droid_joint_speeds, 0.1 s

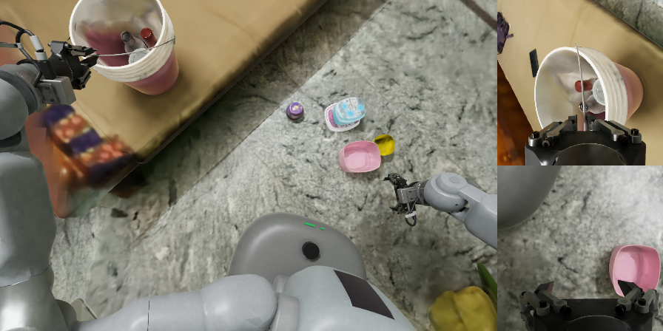R joints -125 -50 71 110 26 -26 -50, 392 -183 341, 0 1 -100, 87 49 0, 95. L joints 17 29 5 -78 -21 -12 60, 405 727 754, 68 17 -71, -69 -17 -71, 11. Camera 213 280 1305, 11 5 -99, 33 -94 -1

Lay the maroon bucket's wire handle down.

[0.00, 0.00, 0.00, 0.00, 0.00, 0.00, 0.00, 0.00, -0.38, 0.21, 0.65, -0.37, 0.01, -0.04, -0.32, 0.89]
